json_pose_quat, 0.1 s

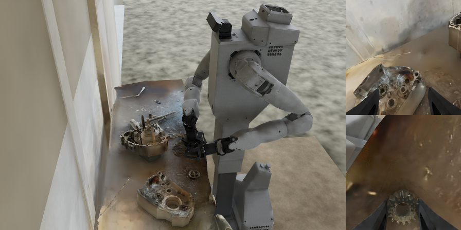R 242 99 35, -12 18 -98, 83 56 0, 35. L 312 307 199, 97 -6 -23, -15 -89 -42, 58. Camera 518 1582 1319, -9 -82 -56, -99 10 0
{"right": {"position": [0.242, 0.099, 0.035], "rotation": [0.096, -0.466, -0.878, -0.049], "gripper": 0.035}, "left": {"position": [0.312, 0.307, 0.199], "rotation": [0.120, -0.759, 0.197, -0.610], "gripper": 0.058}}

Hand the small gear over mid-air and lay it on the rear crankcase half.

{"right": {"position": [0.242, 0.100, 0.069], "rotation": [0.141, -0.477, -0.864, -0.078], "gripper": 0.029}, "left": {"position": [0.312, 0.305, 0.199], "rotation": [0.118, -0.760, 0.199, -0.607], "gripper": 0.059}}
